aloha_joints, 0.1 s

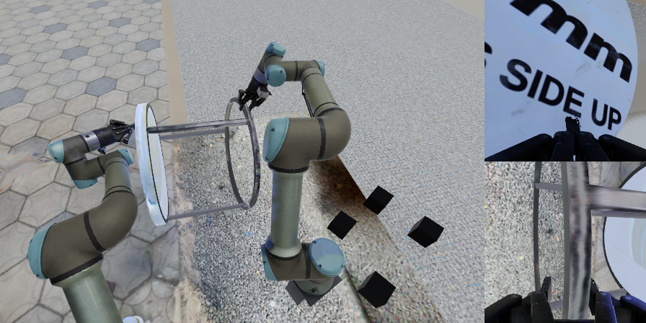R joints 58 -62 65 -93 -67 -13, 711 -405 575, 18 36 -91, 28 87 40, 42. L joints 86 -33 54 -165 -154 56, 865 81 585, 30 -92 -26, 91 20 35, 1. Camera -69 118 1321, 53 -34 -77, -54 -84 0
[1.499, -0.583, 0.945, -2.875, -2.686, 0.970, 0.01, 1.021, -1.073, 1.143, -1.617, -1.163, -0.219, 0.48]

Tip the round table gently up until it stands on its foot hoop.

[1.499, -0.584, 0.948, -2.880, -2.685, 0.970, 0.00, 1.018, -1.074, 1.145, -1.617, -1.164, -0.221, 0.48]
